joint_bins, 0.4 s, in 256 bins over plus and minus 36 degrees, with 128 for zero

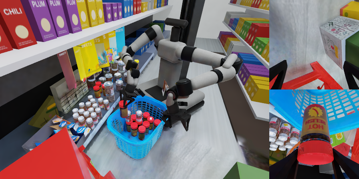R joints -55 8 -58 -95 -59 -14 -91, 491 124 229, 44 -6 -90, 16 99 1, 50. L joints -18 92 -10 -120 -27 -60 -92, 341 422 210, -5 47 -88, -22 86 47, 89. Camera 781 687 761, -45 -69 -56, -84 55 0

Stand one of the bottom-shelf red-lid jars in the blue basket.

128 126 129 129 128 127 126 29 128 128 128 128 128 128 128 253
